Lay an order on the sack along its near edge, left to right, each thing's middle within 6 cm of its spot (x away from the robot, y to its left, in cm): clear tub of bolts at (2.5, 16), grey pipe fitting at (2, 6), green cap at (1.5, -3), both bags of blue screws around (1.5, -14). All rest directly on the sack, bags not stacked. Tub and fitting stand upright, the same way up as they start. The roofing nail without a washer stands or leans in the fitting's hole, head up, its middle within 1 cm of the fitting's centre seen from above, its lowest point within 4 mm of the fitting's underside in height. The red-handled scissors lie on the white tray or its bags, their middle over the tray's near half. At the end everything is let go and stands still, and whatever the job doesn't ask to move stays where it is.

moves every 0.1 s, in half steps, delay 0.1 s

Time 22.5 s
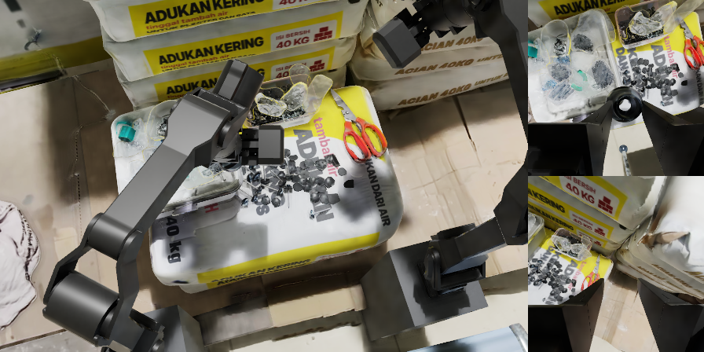C569 R559665376485585550578479559039 L492703332504596527600496498031

L525470476505496504500
L507488494
L498498504
hold
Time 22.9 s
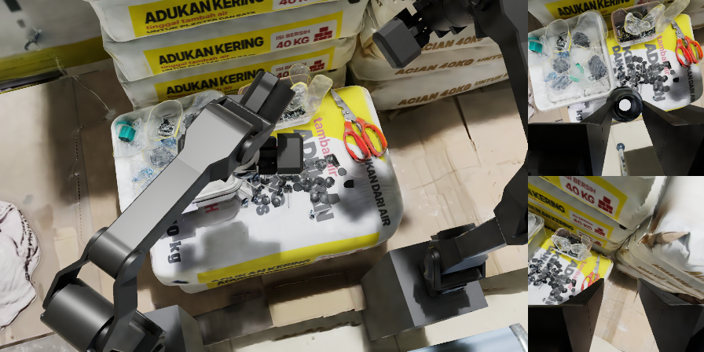C569 R559665376485585550578479559039 L495699329501596528600498500031

hold
L499496502
hold
L504506502
L512530503
L524560505
L533588503
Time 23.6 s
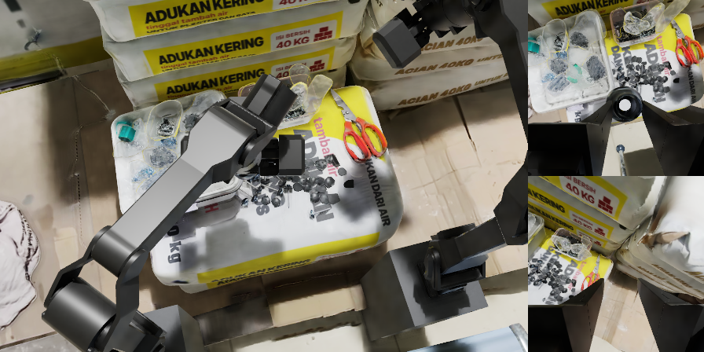C569 R559665376485585550578479559039 L497704330502596529600498500031

L536606496
L534618486
L528622475
L520618467
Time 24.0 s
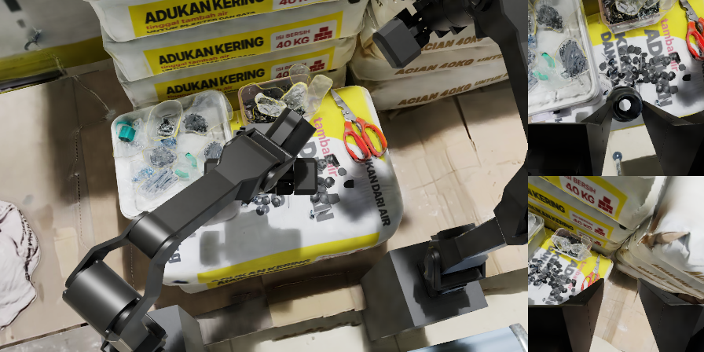C569 R559665376485585550578479559039 L504727327501596529600499500031

L511606463
L505588463
L500566470
L498540480
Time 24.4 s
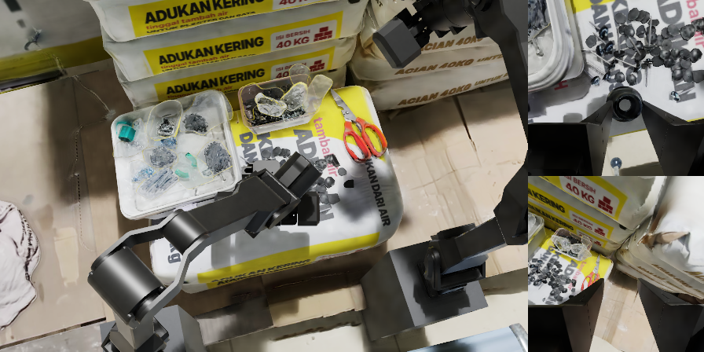C569 R559665376485585550578479559039 L505745320501596529600499500031

L499514493
hold
hold
hold
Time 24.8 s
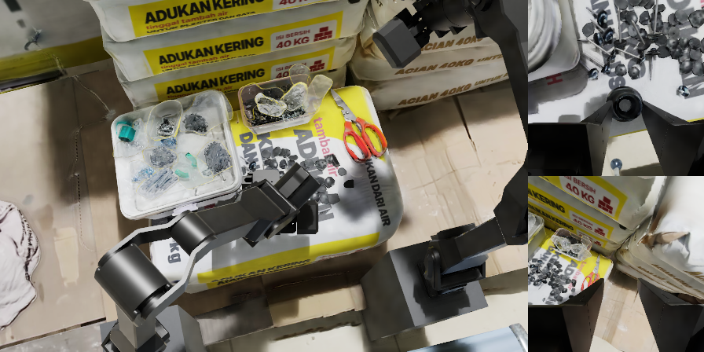C569 R559665376485585550578479559039 L505747319501596529600499500031

hold
L500512500
L500526500
L500528500
L500520500
L500516500
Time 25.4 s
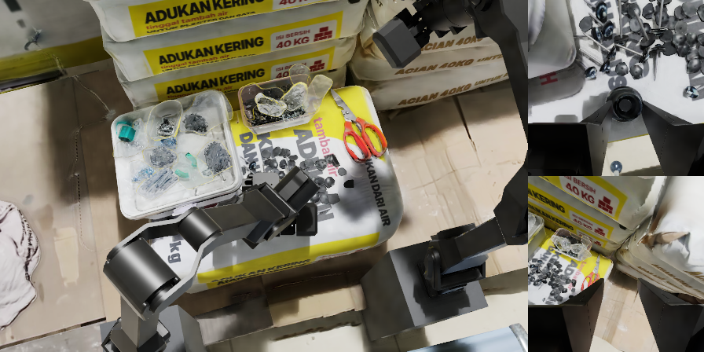C569 R559665376485585550578479559039 L505751319501596529600499500031

L500508500500500500516
L500504500498500499516
L497506497498500499510
L495504496
